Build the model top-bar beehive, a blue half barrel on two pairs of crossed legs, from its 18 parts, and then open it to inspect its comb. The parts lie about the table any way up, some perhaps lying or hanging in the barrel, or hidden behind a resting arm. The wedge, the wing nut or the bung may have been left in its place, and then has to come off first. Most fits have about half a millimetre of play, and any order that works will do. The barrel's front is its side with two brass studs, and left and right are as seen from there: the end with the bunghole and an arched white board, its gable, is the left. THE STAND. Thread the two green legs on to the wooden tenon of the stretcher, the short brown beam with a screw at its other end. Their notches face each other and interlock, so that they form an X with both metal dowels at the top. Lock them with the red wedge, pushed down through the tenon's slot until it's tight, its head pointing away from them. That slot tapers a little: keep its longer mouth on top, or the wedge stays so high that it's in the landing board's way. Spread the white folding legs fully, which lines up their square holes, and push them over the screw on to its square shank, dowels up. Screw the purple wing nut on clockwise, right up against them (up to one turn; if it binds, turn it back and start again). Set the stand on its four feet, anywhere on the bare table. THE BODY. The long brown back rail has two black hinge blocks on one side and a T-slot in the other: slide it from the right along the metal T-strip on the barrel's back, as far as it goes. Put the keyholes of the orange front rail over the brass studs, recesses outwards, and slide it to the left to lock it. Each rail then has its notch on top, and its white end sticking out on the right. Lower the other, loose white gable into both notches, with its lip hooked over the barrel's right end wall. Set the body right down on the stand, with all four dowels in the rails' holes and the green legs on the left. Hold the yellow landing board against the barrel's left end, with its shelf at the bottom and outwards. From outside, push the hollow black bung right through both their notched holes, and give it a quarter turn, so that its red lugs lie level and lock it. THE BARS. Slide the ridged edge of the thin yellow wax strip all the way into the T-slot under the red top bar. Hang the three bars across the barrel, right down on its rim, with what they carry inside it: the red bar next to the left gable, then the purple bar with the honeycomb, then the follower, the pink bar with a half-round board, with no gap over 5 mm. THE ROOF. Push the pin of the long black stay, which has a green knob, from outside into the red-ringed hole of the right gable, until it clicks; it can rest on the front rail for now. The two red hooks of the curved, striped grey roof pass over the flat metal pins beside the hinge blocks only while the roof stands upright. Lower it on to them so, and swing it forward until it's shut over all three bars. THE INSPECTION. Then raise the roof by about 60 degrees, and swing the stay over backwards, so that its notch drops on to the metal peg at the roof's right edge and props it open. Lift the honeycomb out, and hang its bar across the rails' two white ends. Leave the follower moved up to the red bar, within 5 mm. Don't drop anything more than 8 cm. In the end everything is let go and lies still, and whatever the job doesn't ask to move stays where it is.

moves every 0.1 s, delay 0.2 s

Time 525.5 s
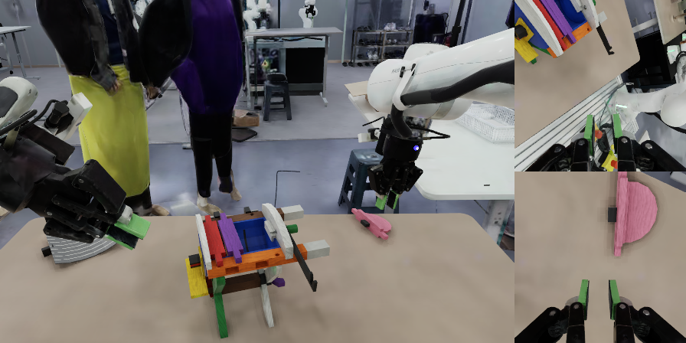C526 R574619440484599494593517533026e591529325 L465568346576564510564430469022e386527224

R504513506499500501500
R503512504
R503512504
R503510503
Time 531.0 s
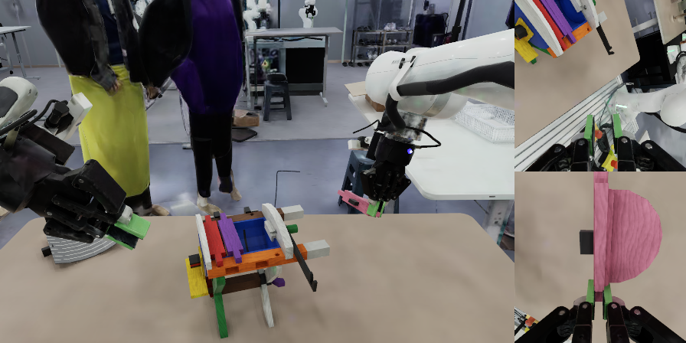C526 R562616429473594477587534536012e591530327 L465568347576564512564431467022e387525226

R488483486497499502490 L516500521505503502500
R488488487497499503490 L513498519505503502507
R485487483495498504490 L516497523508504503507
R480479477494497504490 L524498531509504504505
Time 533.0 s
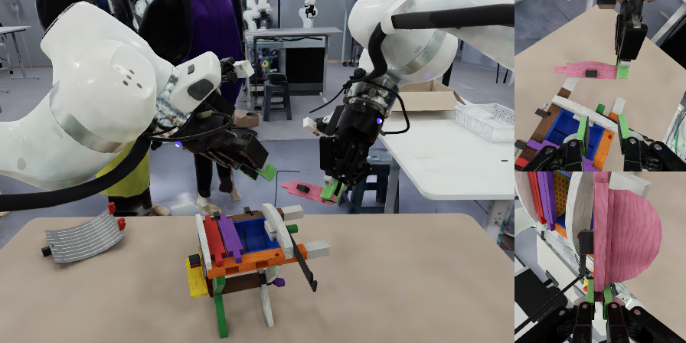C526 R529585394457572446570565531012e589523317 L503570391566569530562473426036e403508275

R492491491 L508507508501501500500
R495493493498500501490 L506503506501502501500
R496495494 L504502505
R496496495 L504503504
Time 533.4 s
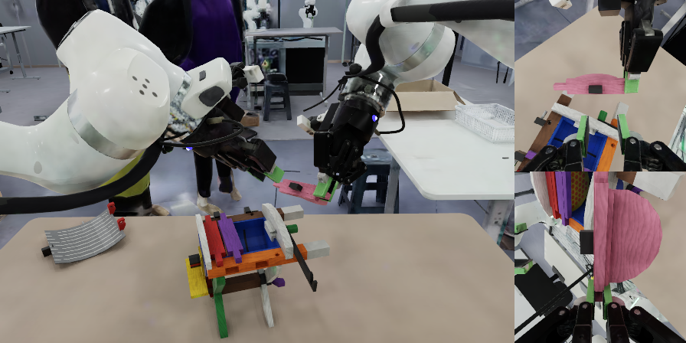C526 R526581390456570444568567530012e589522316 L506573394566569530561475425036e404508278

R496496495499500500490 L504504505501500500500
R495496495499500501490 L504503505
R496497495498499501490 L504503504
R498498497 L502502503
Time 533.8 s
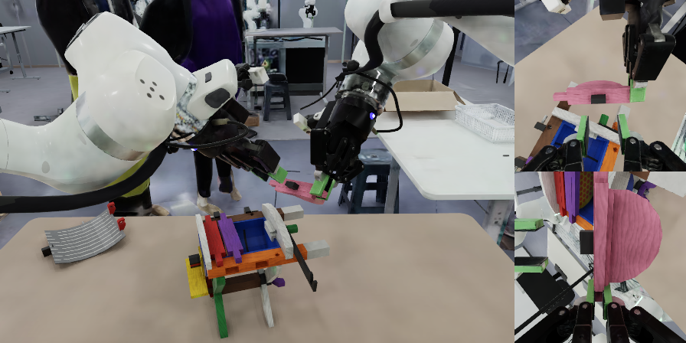C526 R524579388455568442567569529012e589522316 L508574395565569531561476424036e404508280

L501501502
hold
hold
hold
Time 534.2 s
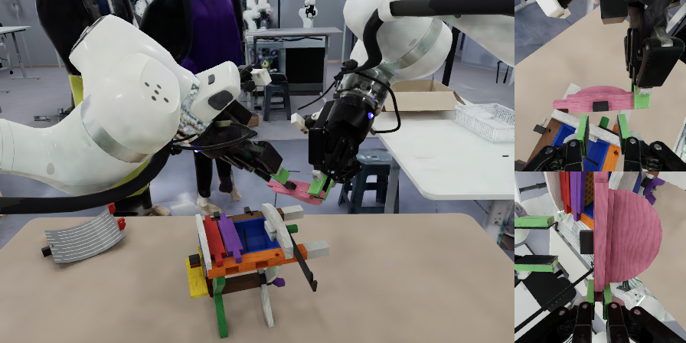C526 R523579387455567441566569529012e589522316 L509574395565569531561476424036e405509281

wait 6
L504505503
L508510505
L508509506
L506506504
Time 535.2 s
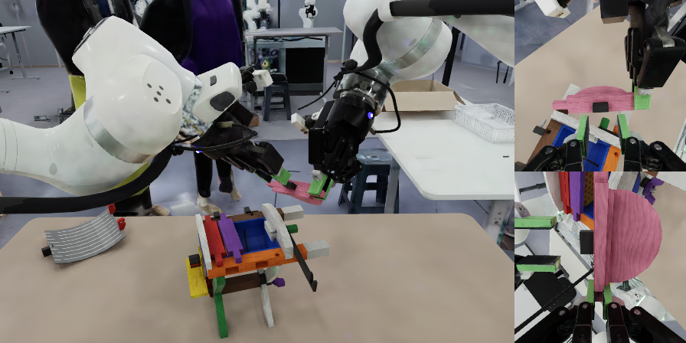C526 R523579387455567441566569529012e589522316 L510576396565569531561476424036e405509283

L505503502
L506505502
L504504502
L503503501
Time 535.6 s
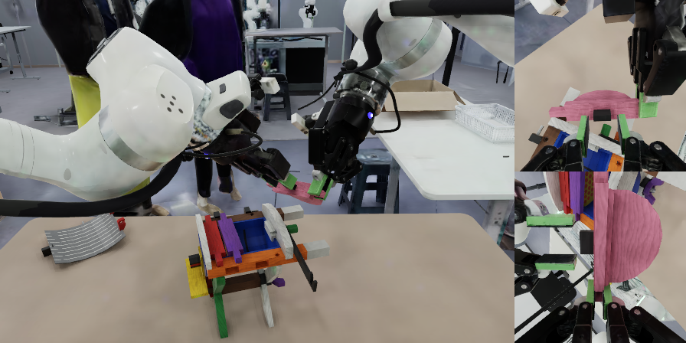C526 R523579387455567441566569529012e589522316 L512579398565569531561476424036e406509286

L504504501
L505506502
L505505503
L502501501
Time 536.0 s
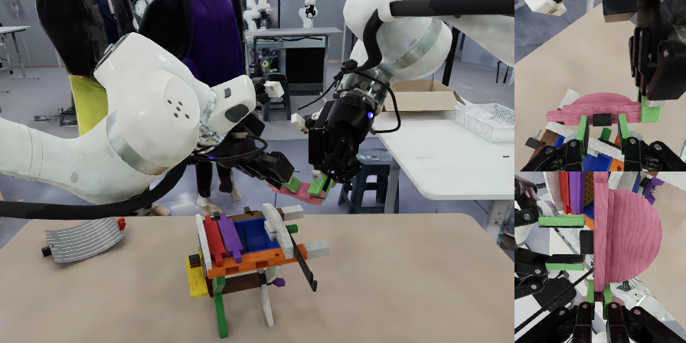C526 R523579387455567441566569529012e589522316 L514581398565569531561476424036e407510288

hold
L500500499500500500464
L500500499500500500464
L500500499500500500467
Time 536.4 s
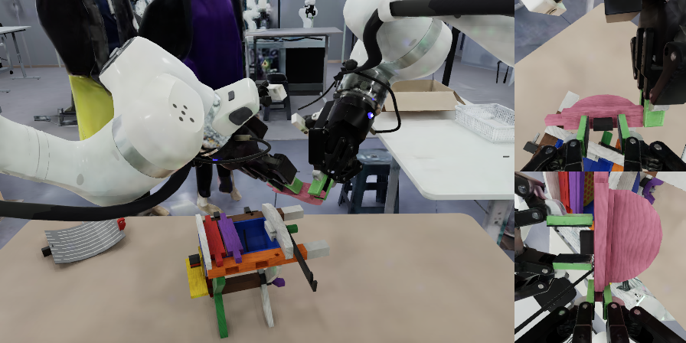C526 R524579387455567441566569529011e589522316 L514581399565569531561476424033e407510290

L500500499500500500477
L500500499500500501478
L500500499500500501478
L500500499500500500478
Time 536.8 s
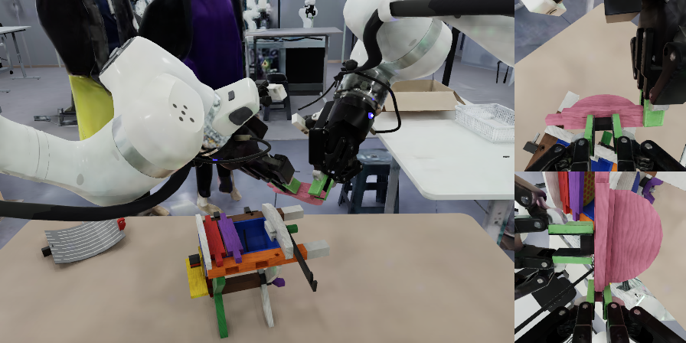C526 R524579387455567441566569529011e589522316 L514581399565569531561476424022e407510290

hold
hold
hold
hold
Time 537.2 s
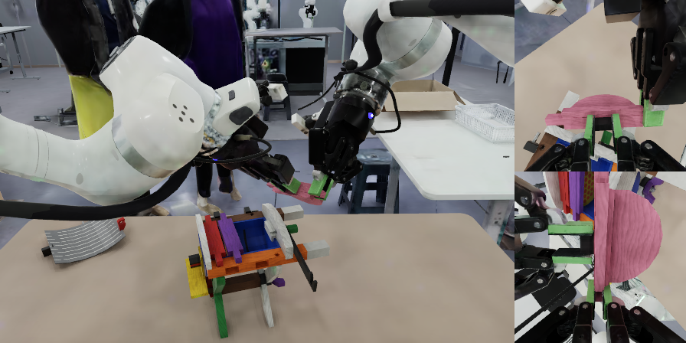C526 R524579387455567441566569529011e589522316 L514581399565569531561476424022e407510290

hold
hold
hold
hold
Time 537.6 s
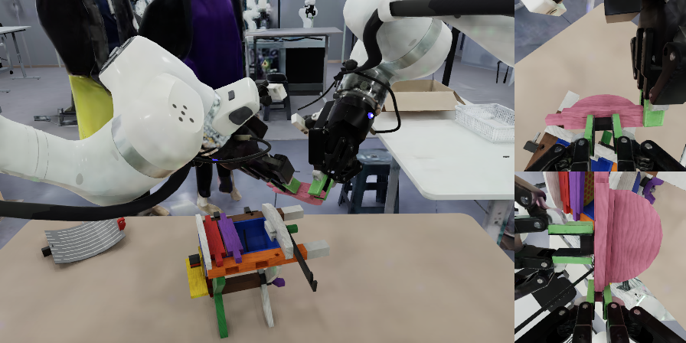C526 R523579387455567441566569529011e589522316 L514581399565569531561476424022e407510290

R500500500500501500514
R500500500500501500510
R500500500501501500510
R502501500
R502502500
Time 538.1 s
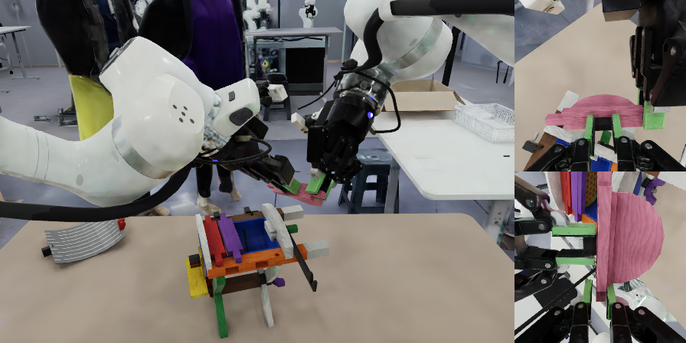C526 R523578387454567441566570528022e589522316 L514581398565569531561476424022e407510289

R502502500
R502502500
R502502500
R502502500
R502502500
R501502500
hold
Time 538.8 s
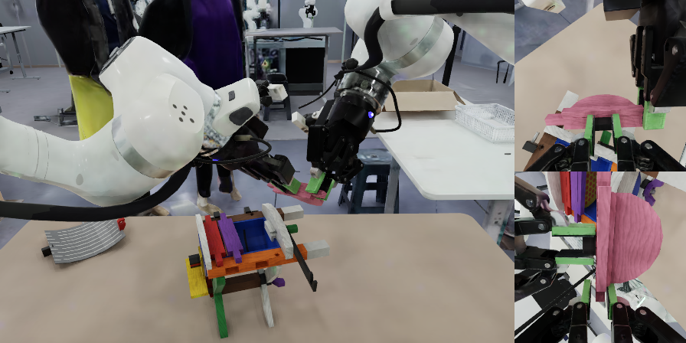C526 R523579387455568442566569529021e589522315 L515581398565569531561476424022e407510289

hold
R501500500499499500500
R505494506
R509487512
R512482515
R511483513
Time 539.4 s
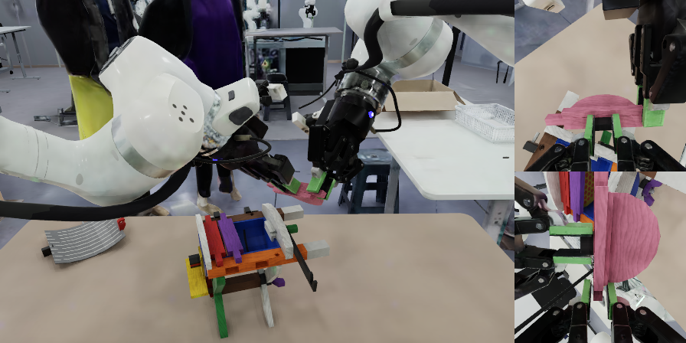C526 R525577390455567442566569529021e589523317 L514581398565569531561476424022e407510289

R506491507
R502497502
hold
hold
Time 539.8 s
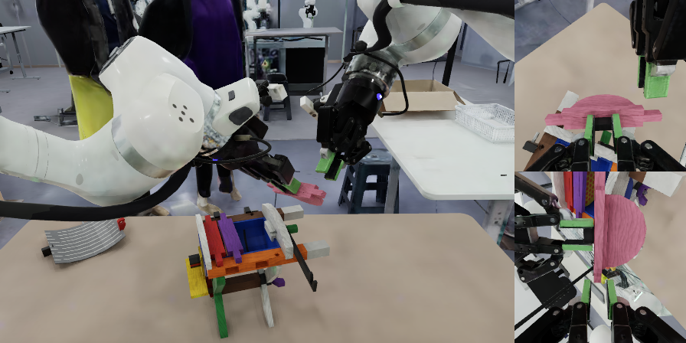C526 R528573393455567441566569529021e590526321 L514581398565569531561476424022e407510289

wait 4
R515500500 L497493499499503505490
R530500500 L493485498498506510490
R534499500 L491481498497506511490
R531500499 L490482497498506511490
R530501498 L492485495498507512490
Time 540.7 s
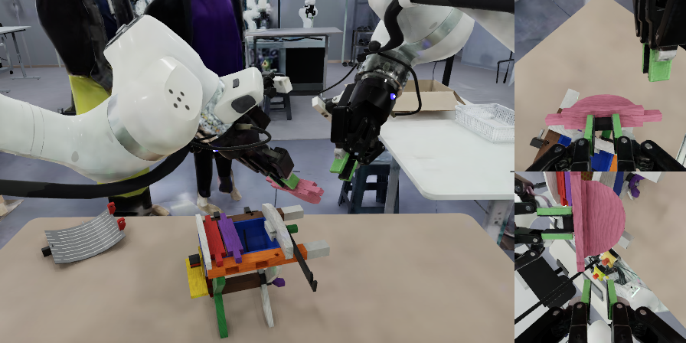C526 R536572393455567441566569528021e592525320 L513577398561575527559481421022e407510289

R530501499 L491484497498506511490
R532499499 L489485498498506510490
R532501499 L488489496498507511490
R530501499 L488489495497506511490
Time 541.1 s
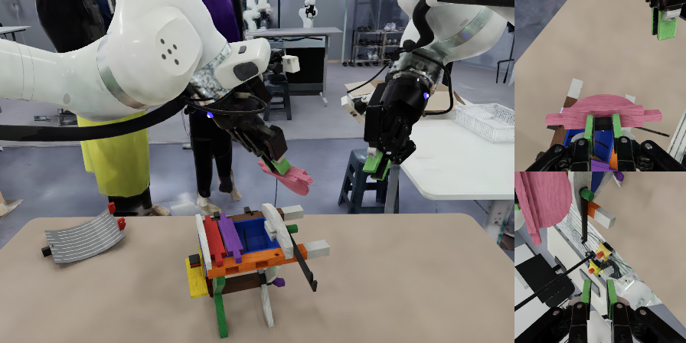C526 R550572392455567441566569528021e596524319 L508570397549585519553489416022e406510290

R516500500 L484493495497507512490
L481501494497509514490
R496500500 L481510494497509516490
L485515494497509516490
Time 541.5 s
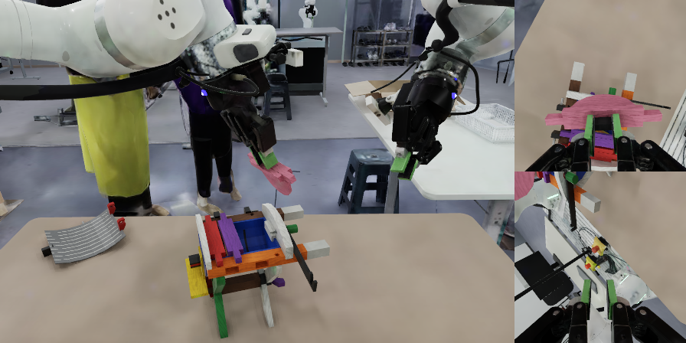C526 R558573392455567441566570528021e598523318 L501568394534594511545495411022e407511294

L490523495497510516490
L491524497497510516490
L493523498498508513490
L495519498498506510490
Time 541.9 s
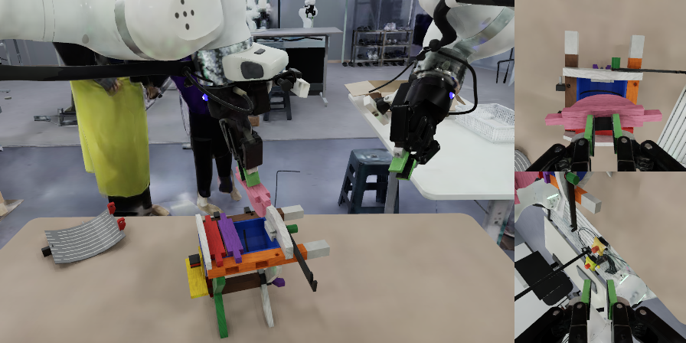C526 R558572392455567441566569529021e598523318 L496577393511599504532501405022e409513300

L495516498499504507490
L497509498499503505490
L500508498
L500507498
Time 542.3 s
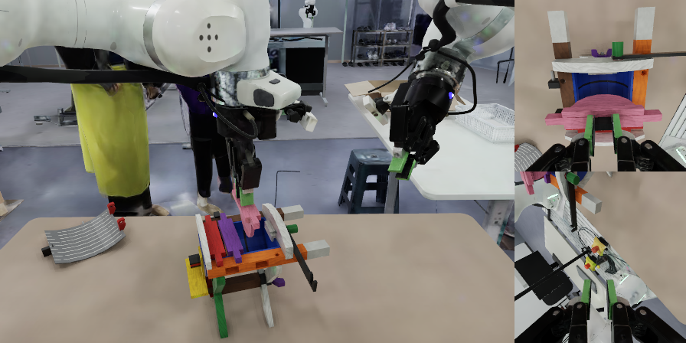C526 R558572392455567441566569529021e597523318 L494584392500600502526502403022e411515305

L500509499
L500508500
L500507500
L500507499
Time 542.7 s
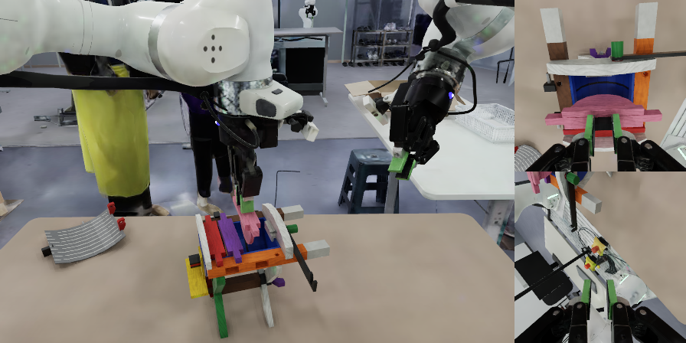C526 R558573392455567441566569529021e597523318 L494587392500600502525502403022e411515306

L500507499
L499504499
hold
hold
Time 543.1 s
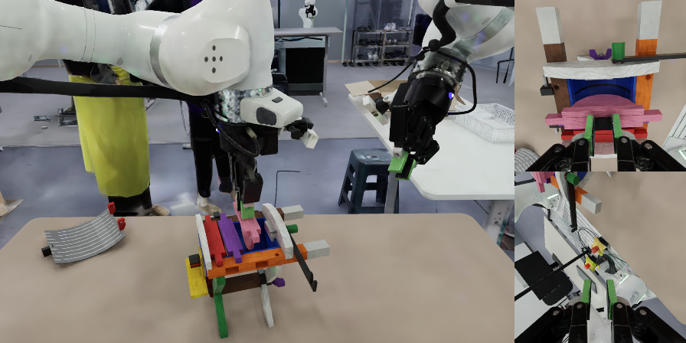C526 R558573392455567441566569529021e597523318 L494589392500600502525502403022e411515306

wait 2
L500504499
L500508499
L500511499
L500510500
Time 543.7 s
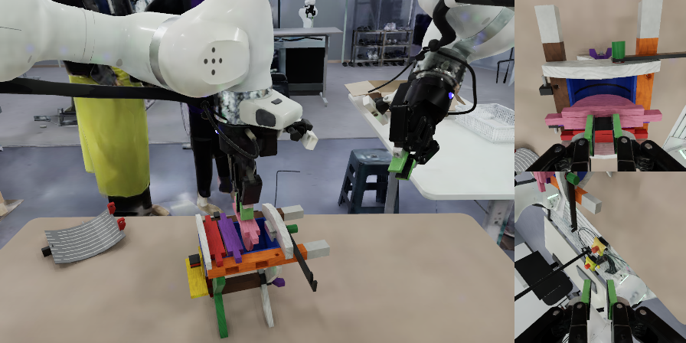C526 R558573392455567441566569529021e597523318 L494591392500600502525502403022e411515306

L500509500
L500508500
L501508500
L501507500
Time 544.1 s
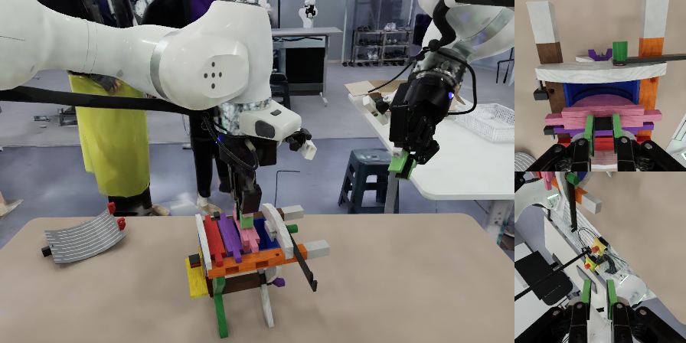C526 R558573392455567441566569529021e597523318 L494595392500600502525502403022e411515306

L501508500
L501508500
L501505500
hold
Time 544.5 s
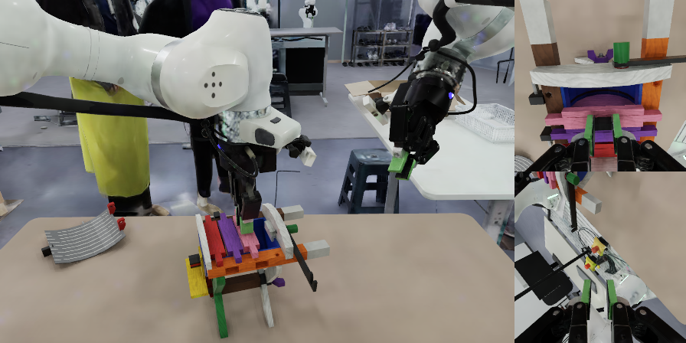C526 R558573392455567441566569529021e597523318 L494597392500600502525502403022e411516306

hold
hold
L501501500500500500514
L500501500500501500510
